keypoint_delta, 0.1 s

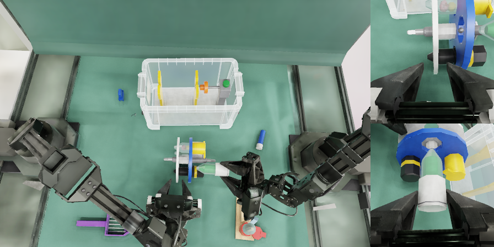R 124 821 206, -81 41 43, 3 -70 71, 36. L -16 845 171, 6 40 91, 100 0 -6, 30. Camera 924, 1 92 40, 100 -1 0

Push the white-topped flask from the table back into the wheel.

R500500500501475526499525475 L502506519495500501504500500
